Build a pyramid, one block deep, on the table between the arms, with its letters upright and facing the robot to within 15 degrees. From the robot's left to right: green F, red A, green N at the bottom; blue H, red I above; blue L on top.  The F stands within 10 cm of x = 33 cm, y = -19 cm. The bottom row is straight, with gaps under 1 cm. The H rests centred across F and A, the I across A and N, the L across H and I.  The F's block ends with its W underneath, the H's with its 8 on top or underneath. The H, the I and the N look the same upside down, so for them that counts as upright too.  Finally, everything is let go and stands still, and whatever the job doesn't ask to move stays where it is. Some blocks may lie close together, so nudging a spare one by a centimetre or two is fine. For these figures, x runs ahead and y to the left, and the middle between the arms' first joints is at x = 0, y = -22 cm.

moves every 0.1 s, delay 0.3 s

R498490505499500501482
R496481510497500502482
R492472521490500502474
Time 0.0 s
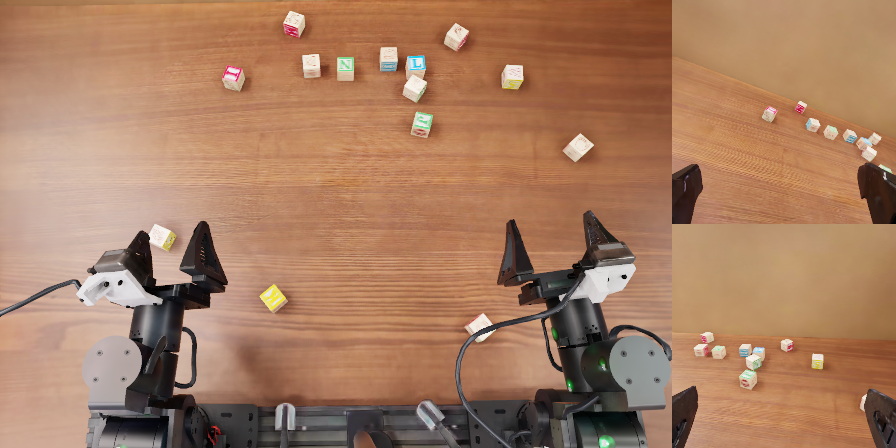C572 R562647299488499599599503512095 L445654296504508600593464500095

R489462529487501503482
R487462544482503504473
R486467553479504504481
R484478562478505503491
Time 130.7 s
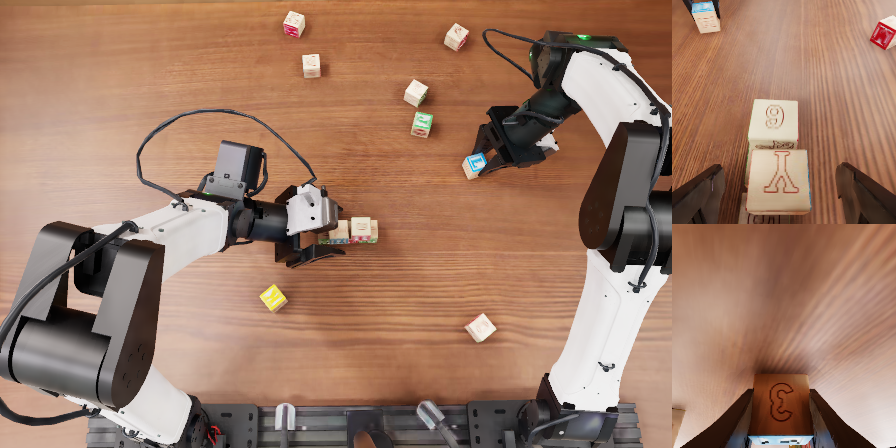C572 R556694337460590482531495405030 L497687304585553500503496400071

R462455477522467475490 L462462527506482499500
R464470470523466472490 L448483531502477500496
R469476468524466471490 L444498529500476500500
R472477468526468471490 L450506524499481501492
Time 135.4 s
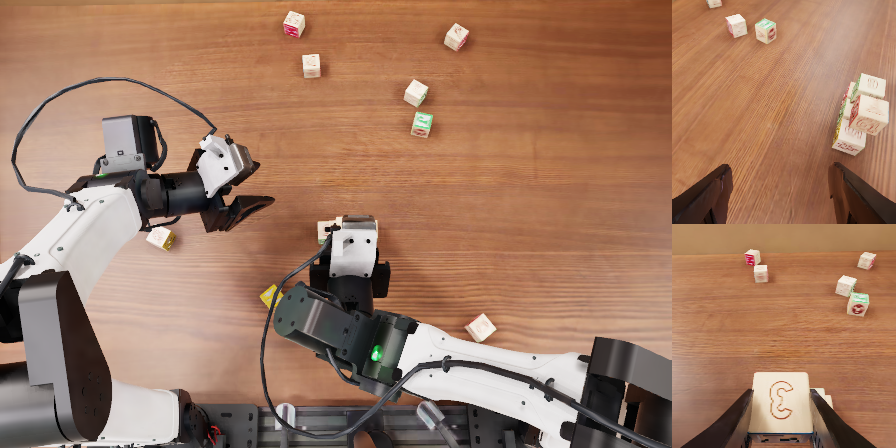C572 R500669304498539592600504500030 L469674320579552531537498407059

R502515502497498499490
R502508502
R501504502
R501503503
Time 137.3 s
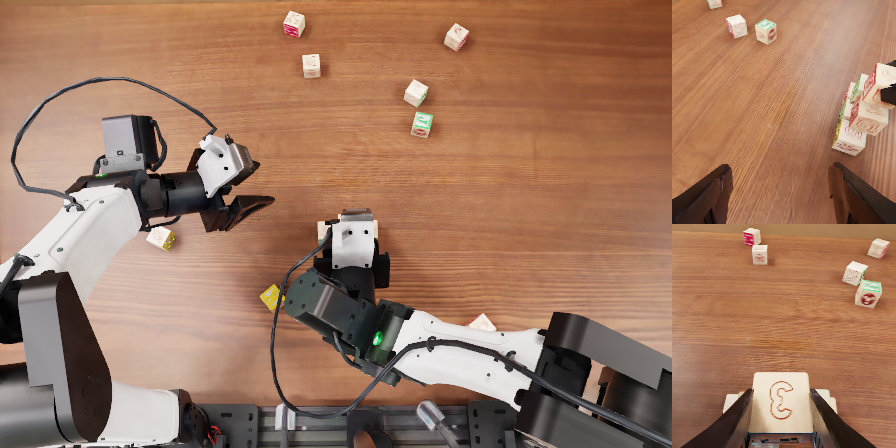C572 R500678307497543590600499504030 L469674320579552531537499407059

R500499500500501501535
R500499500500501501535
R500499501501501501527
hold
hold
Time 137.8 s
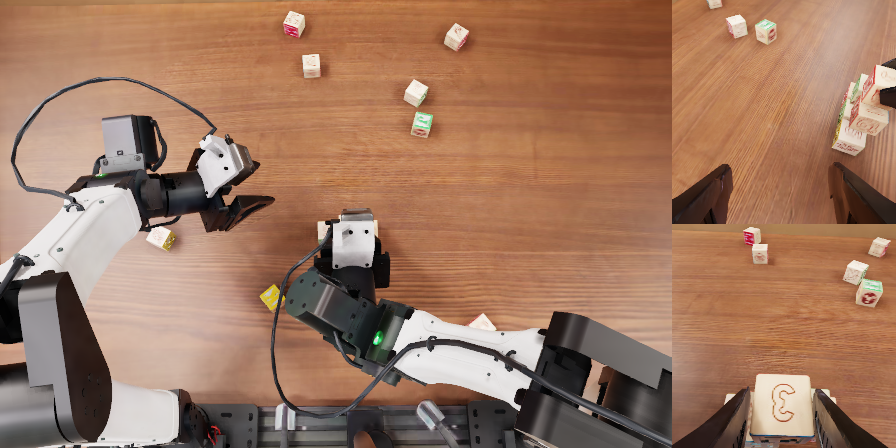C572 R500678307497543590600499504049 L469674320579552531537499407059

hold
R500486500500500500511
R500471500501500500511
R499456498500500501505
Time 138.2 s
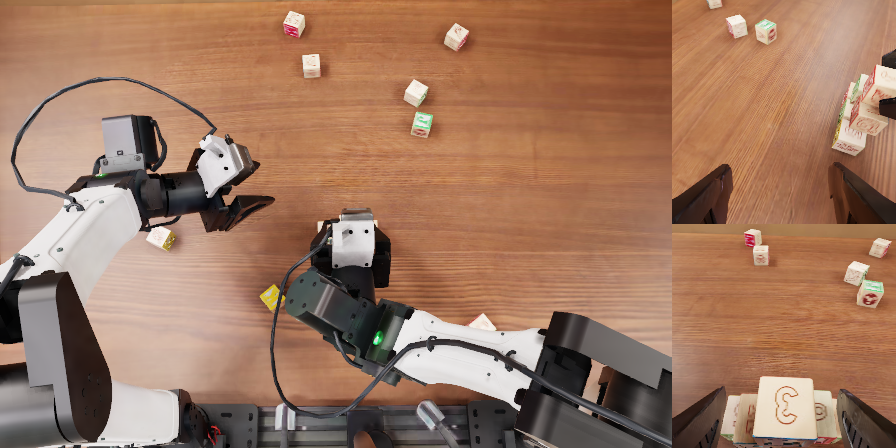C572 R500678307496542591600500504063 L469674320579552531537499407059

R493441497500500505500
R491456487495501508500
R491476478490501510500
R490493471490501510500
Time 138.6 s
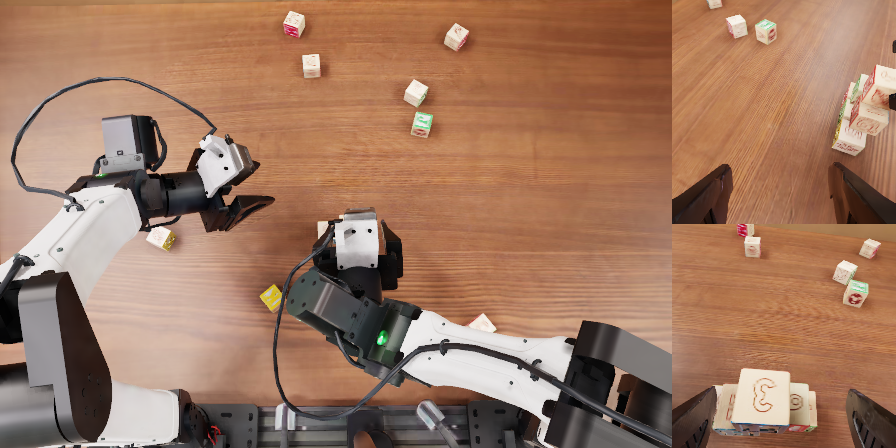C572 R503674305500546589600492504074 L469674320579552531537499407059

R488496471492501512500
R486491482497501513500
R487486492499501512500
R489484497501501510500
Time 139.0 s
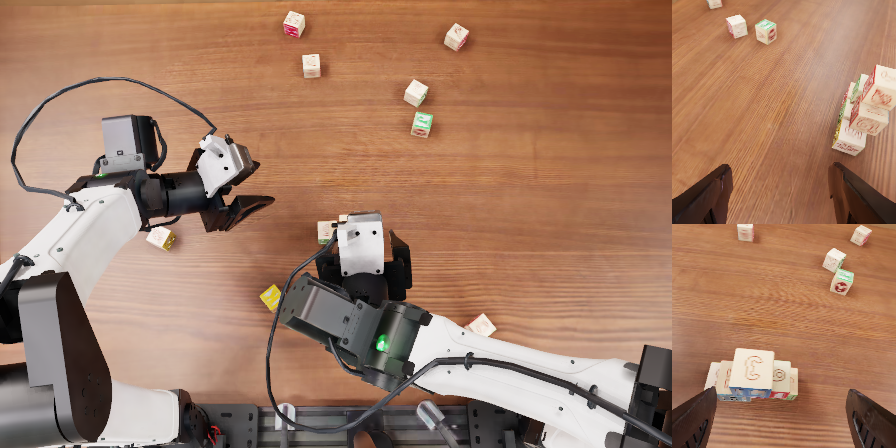C572 R506671298504556583599488504074 L469674320579552531537499407059

R489483498501500508500
R490484498501499507500
R490484498501499506500
R490484498501499506500
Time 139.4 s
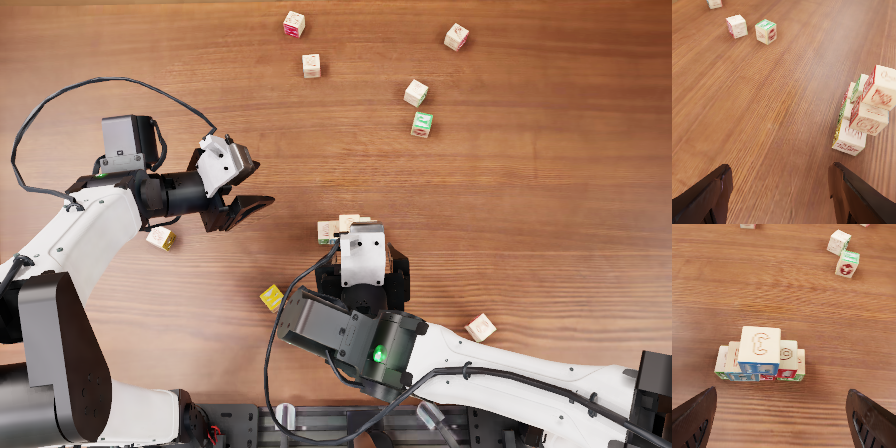C572 R505672296502558581600494502074 L469674320579552531537499407059

R490484498501499506500
R490484498501499506500
R490484498502499506500
R490484499502499505500
R490484499502499505500
R490484499502499505500
R490484498502499505500
R490484499502499505500
R490484499502499505500
R490484499502499505500
R490484499502499505500
R490484499502499505500
R492485499501499505500
R496490499501500503500
